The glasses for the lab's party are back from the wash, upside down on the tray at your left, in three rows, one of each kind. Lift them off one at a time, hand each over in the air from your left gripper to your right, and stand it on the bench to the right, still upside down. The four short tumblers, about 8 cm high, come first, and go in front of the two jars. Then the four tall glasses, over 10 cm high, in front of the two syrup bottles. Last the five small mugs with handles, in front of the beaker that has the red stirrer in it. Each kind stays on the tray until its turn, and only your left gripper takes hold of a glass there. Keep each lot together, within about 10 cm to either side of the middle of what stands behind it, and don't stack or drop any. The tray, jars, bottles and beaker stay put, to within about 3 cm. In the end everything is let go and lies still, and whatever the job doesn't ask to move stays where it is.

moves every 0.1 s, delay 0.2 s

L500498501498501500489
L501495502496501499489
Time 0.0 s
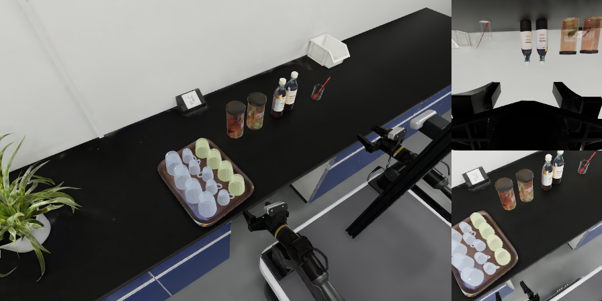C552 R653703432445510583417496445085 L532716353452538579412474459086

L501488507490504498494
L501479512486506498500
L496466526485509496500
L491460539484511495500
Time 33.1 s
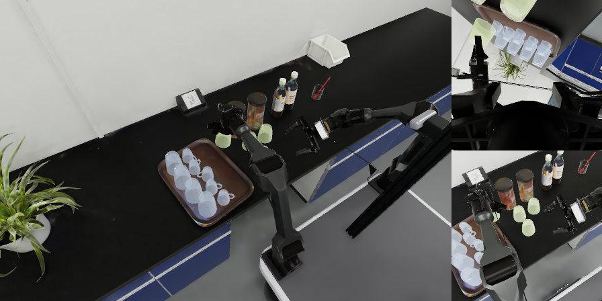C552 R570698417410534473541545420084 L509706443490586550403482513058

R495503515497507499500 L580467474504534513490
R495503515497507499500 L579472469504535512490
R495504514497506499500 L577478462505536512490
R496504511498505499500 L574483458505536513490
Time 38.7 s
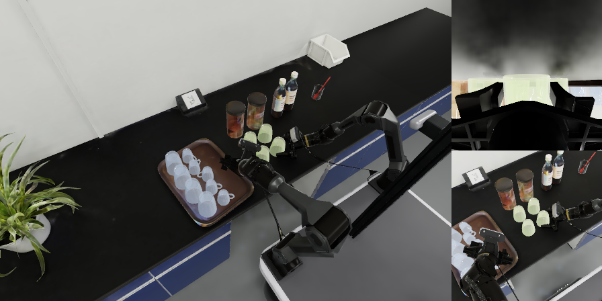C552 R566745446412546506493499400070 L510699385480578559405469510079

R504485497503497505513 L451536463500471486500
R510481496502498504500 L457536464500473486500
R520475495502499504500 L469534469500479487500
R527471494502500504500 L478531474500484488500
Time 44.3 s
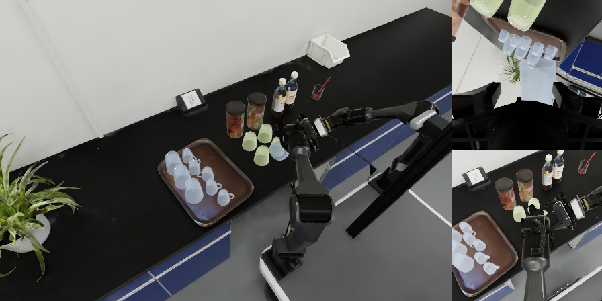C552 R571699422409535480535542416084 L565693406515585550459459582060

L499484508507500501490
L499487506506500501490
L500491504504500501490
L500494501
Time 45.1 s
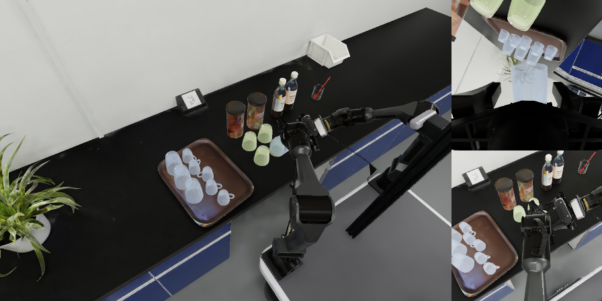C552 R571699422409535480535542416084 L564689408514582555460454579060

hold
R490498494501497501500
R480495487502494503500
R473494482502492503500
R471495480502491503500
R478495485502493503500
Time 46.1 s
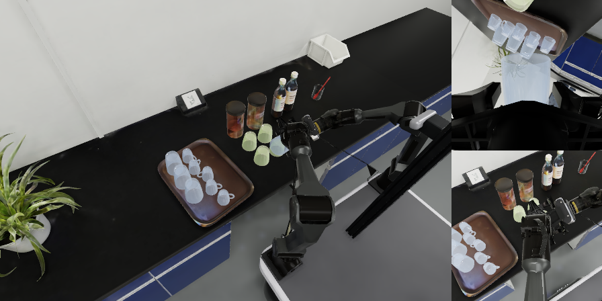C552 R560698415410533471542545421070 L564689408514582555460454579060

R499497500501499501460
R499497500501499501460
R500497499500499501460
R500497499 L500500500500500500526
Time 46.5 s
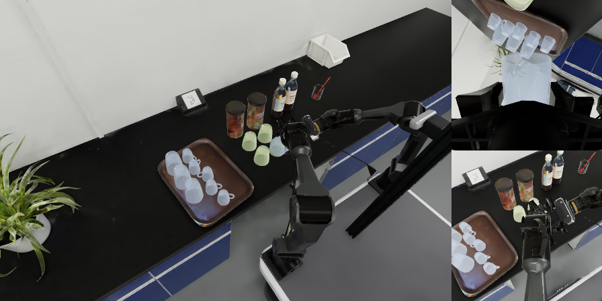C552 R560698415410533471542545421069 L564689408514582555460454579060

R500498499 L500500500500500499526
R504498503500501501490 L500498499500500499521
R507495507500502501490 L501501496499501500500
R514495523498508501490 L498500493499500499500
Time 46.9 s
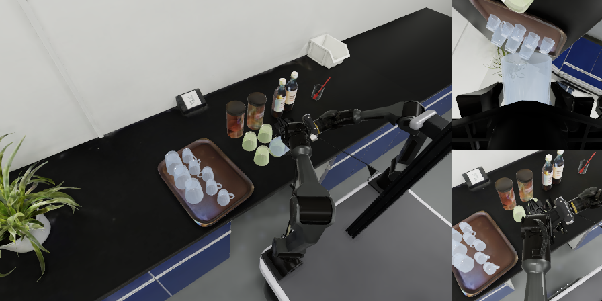C552 R560699415411534470543545421069 L564687409514580558459451577084

R521494538495513500490 L495498491500498499500
R528497558492519500490 L486500488500494498500
R531499572489524500490 L477504487499491496500
R531506580487526500490 L465512487497485494493
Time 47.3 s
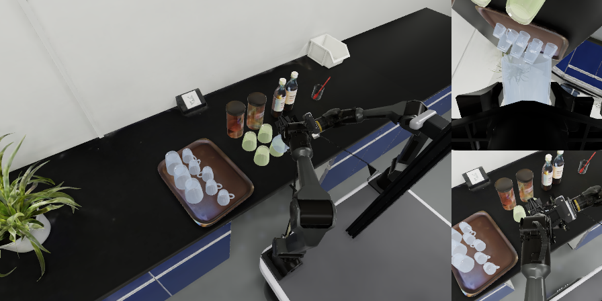C552 R564700422409535477537543418069 L564684408514578561459449575084

R529512582486527500490 L457517487496482493493
R526521582485526500490 L449524487494478491500
R524531582484525499490 L444529487493475489500
R521537582485523499490 L442532487494473487500
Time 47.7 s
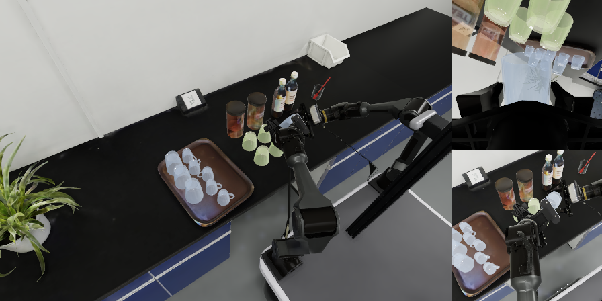C552 R575704450406535502509530405069 L549684405506577564442450565078

R519536581486521500490 L442534486494473487500
R517536574488518501490 L442535485494473486500
R516536567490516501490 L442537485494473486500
R512532551492512501490 L442538484494474485500
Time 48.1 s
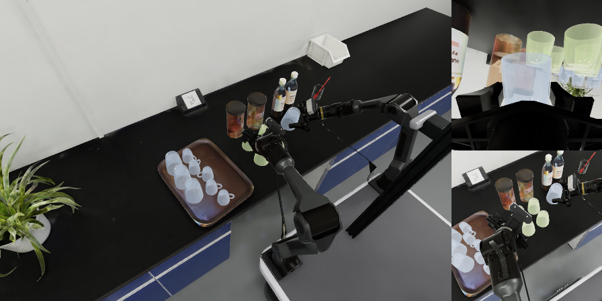C552 R582721476410541518486513402069 L529689402494578563420459544078

R509527538493508501490 L443538483495474485500
R504516522496504502490 L444538480496475485500
R501507511498502502490 L445536479497475486500
R500497505 L446535478498476486500
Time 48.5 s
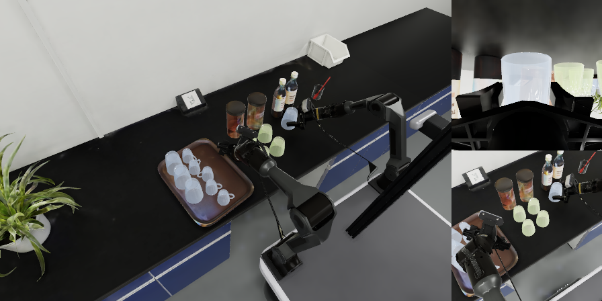C552 R586737489414546524474503403069 L508696399485580558407469518078

R500493503 L447533477499476486500
R500493501501499502517 L447530476500477487500
R501493500501499502517 L448529476501478488500
R507489498501500501514 L456528476501480488500
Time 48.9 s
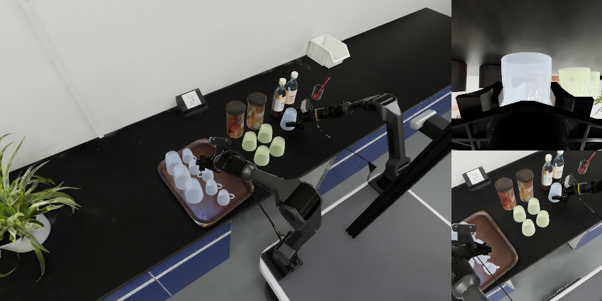C552 R586738490414545525473501404070 L490703394479582554403478494078

R512484497 L463528478501483489500
R521478494501502501500 L474525482501487490500
R528473491501503501500 L481522485500490491500
R528474489501503501500 L492518490500494492500
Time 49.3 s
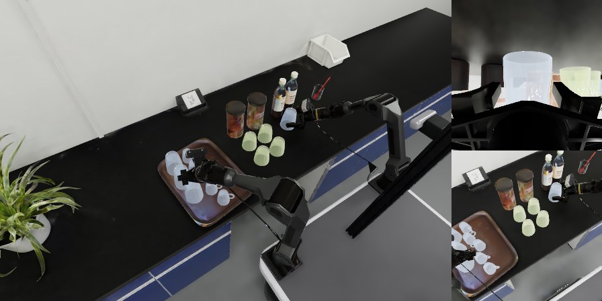C552 R587737491414545526472501404084 L472710387473583550405486472078

R526477489501503501500 L499515494500497493500
R517485491 L504511497500499494500
R509491493 L506508499500500495500
R505495495 L507507499499500495500
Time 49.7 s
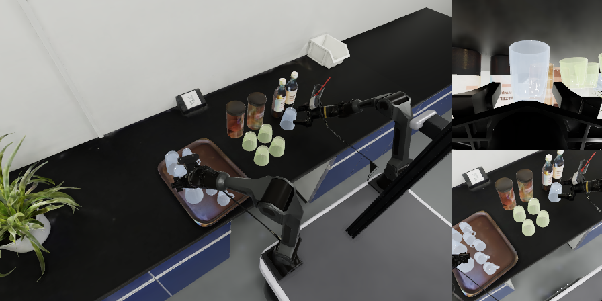C552 R595730488416545530467501406084 L467714384472583548407490465078

R504496495 L507507499499500495500
R504496496 L507507499499500495500
R503495496 L508508498499501495500
R502496497 L508506498499501496500
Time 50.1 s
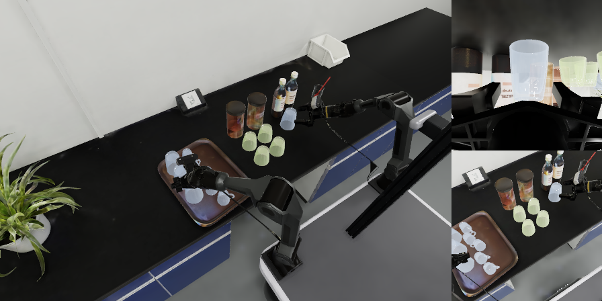C552 R596729488416545530467501406084 L466714384472583548407490464078

R501498497 L507505498499501496500
R501499498 L505504499
L503503499
L501502499
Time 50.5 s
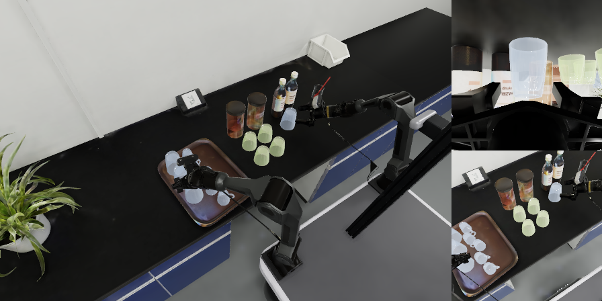C552 R597728487415544530467501406084 L468715384475585547407493465078

hold
hold
hold
hold
R499499497 L500508502499501499500
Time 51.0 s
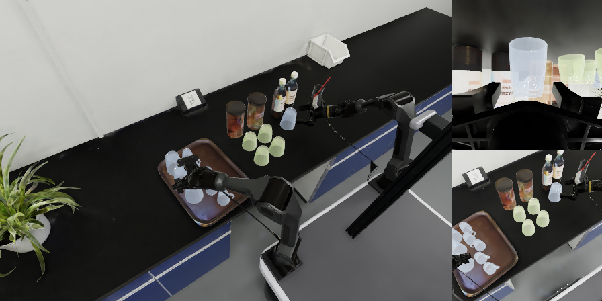C552 R597728487415544530467501406084 L468715384476585547407493464078

R498496495501499500500 L499516505498501497500
R495491488502497500500 L499521506498501496500
R492486482503495500500 L497521507498501496500
R489480472505493500500 L497513507499501498491
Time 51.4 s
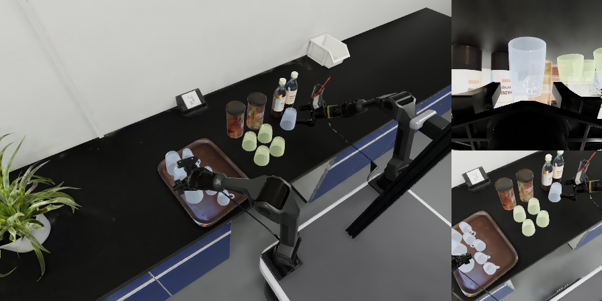C552 R597727486415543530467502406084 L468720384480587545407497465078

R486477464506491501500 L497507507499501500491
R484473456508488501500 L498500506500501501460
R484471452508487501500 L498496505501501502460
R483471448509486501500 L498491503501501503460
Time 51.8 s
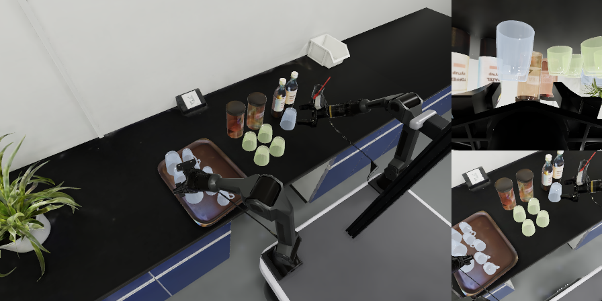C552 R594719477412541526476508403084 L468725385483588544406499465060

R482473447509486501500 L499486503502501504460
R481477447510485501500 L500473502503501507460
R480480447510484501500 L502459501505501510490
R479483447509483501500 L507440501507502514490
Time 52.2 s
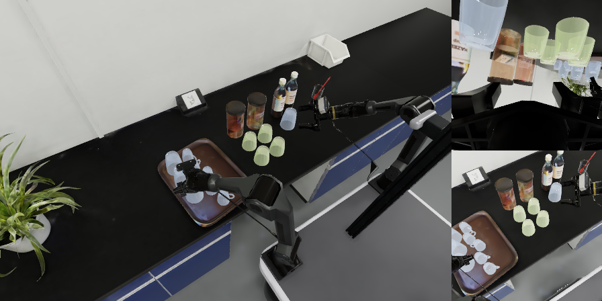C552 R588707460408536515492520402084 L468725385483588544406499465060

R478486447509483500500 L511428501509503517490
R475491447508483500500 L526432509507508517490
R474494448508483500500 L538440515505513516490
R474498453507484500500 L556457525502521514490
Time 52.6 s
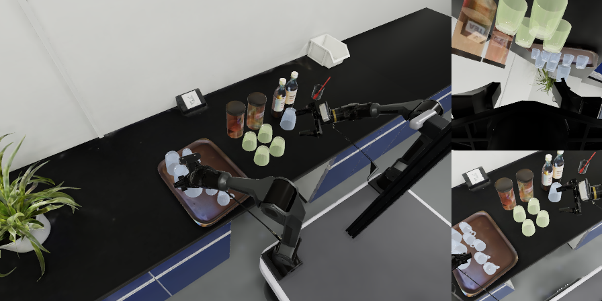C552 R581700442406534499513533406084 L472707385472581551406489467060

R474498457506485500500 L567469530499526512490
R477499466505488500500 L576478532497531512490
R480502474503490500500 L579482532496533513490
R484505484501494499500 L580483530496535514490
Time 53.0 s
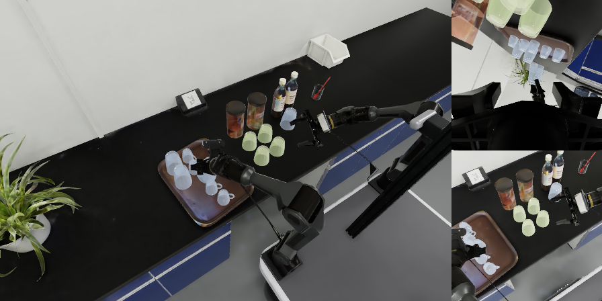C552 R574698426407534483531541414084 L495697393480579558402479494060

R486507491500497499500 L580483529497535514490
R489507498 L580483527498536515490
R491506502 L581483527500537515490
R493506504 L580481527501538515490
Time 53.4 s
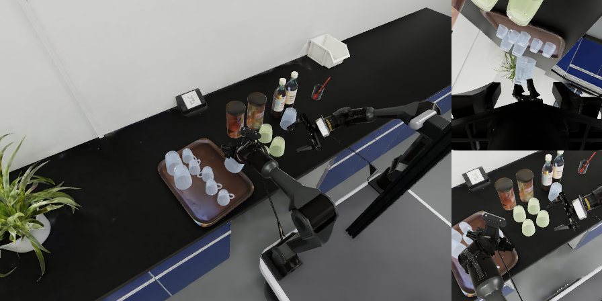C552 R571698420409534477537544418084 L524695400495582558412469536060

R493506504 L579478528503537515490
R493506504 L571478525504533514490
R493506505 L562483522504528512490
R494504505 L543488517504520509490
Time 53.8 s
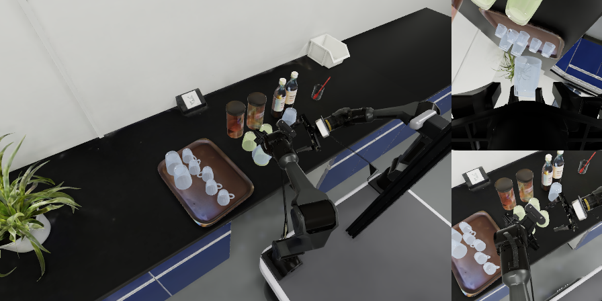C552 R571698420409534476538544418084 L552691405510583555441460570060

R496502505 L528490514504514507490
R497501504 L514491512505507505490
R499500502 L504491511505503504490
L499491510505501503490
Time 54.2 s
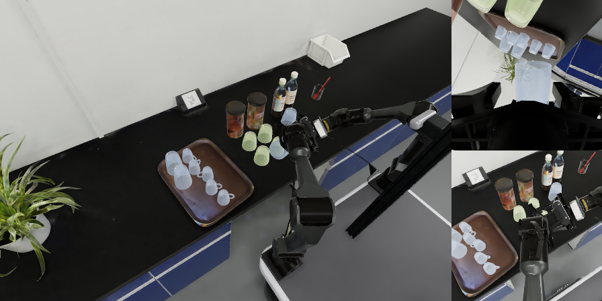C552 R570699421409534477537543417084 L564690406515584552458458580060

L498491511505500502490
L499491510505500502490
L499491510505500502490
L499492509505500502490
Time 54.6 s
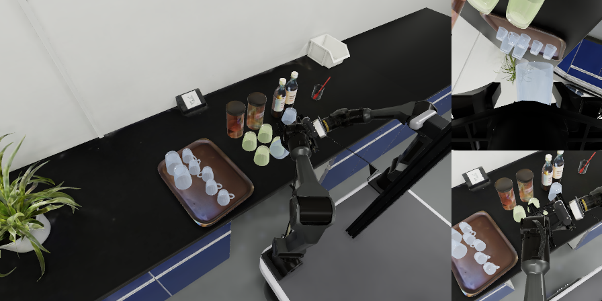C552 R570699421409534478536542417084 L564690406515584552459457580060

L499494507504500501490
L499496505
L500498502
hold
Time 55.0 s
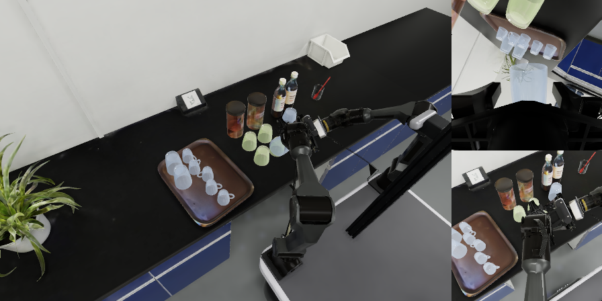C552 R570699421409534478536542417084 L564688408514582555460454579060

hold
hold
hold
R491497494501497501500
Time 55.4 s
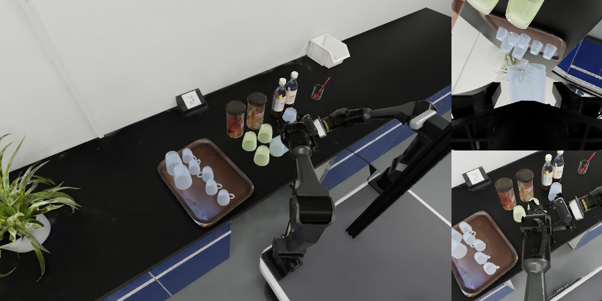C552 R570699421409535478536542417084 L564688409514582556460453579060

R481495489502494502500
R475494485502493503500
R475497482502492502500
R482499486502494501500
R488499490501496501500
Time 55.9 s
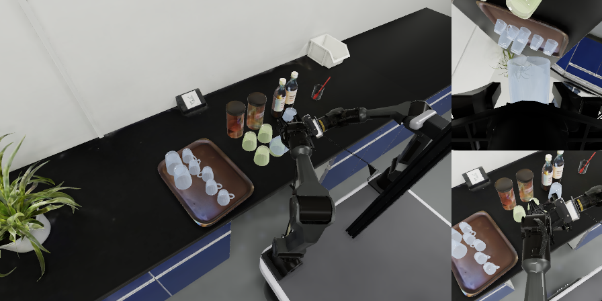C552 R563697417409532473540545420084 L564688409514582556460453579060

R494500495501498500460
R497501499501499500460
R499501500501499500460
R500501500501499500460
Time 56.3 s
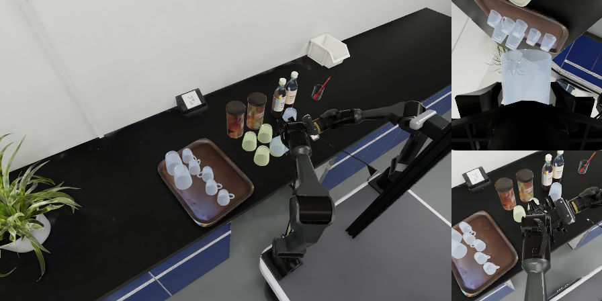C552 R560697415410531470542546422069 L564688409514582556460453579060

R500501500501499500460
R500501500501499500460
L500500500500500500526
L500500500500500500526
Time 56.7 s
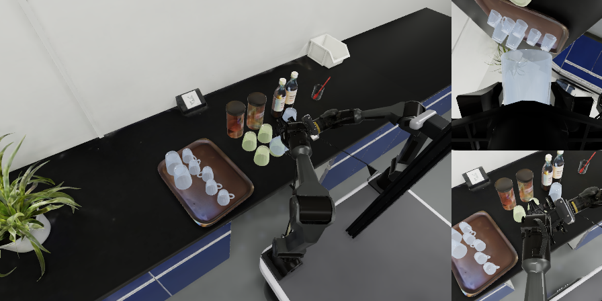C552 R559697415410531470542546422068 L564688409514582556460453579060

R504501503500501500490 L500498499500500500521
R508496506499502501490 L500497496500500500500
R520492517498507501490 L496494494501498499500
R530488528498510501490 L493492492501496498500
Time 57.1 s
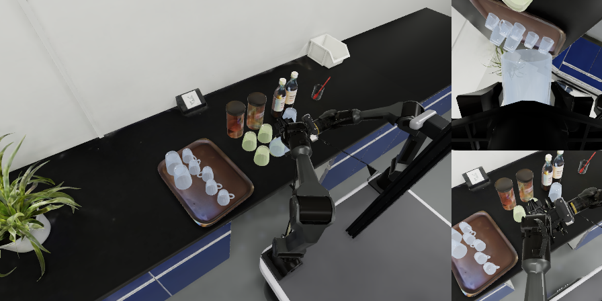C552 R560700415411534470544545422068 L564687409514581557460452578084

R544486540497516501490 L483495493501491497500
R552486549495519501490 L473498493500486495500
R557490554493522500490 L459506496498479492493
R558494556491523500490 L450512499497474490493
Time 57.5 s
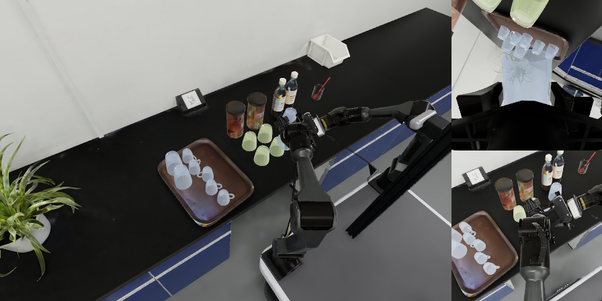C552 R570698424408534481534543417068 L562683408512578561455449574084

R554500558490523500490 L442518500496469488500
R550505560489523501490 L437522501495467487500
R542510564489521501490 L434527502495466486500
R537514567488520501490 L432530502495466486500
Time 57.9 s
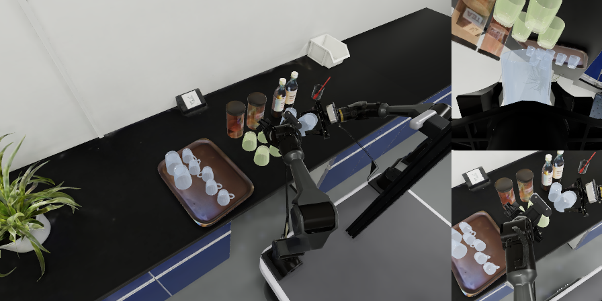C552 R589697444406535504510536407068 L545683409501577564432454557078

R529518570487517501490 L431529501496467487500
R524520574488515501490 L430527499497468487500
R520521575490513502490 L430526497498469488500
R518522575491512503490 L430525495499469488500
